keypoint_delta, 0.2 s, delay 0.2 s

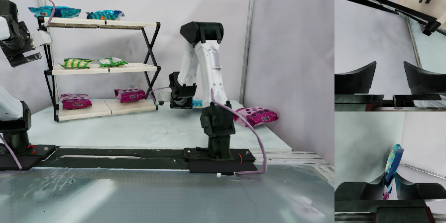R 111 266 1063, 17 42 89, 6 -91 41, 29. L -578 19 860, -33 27 90, 41 91 -12, 84. Camera 324, 0 28 96, 100 0 0

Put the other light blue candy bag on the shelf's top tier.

R497442505495446526492496497 L500500500502504499498496500
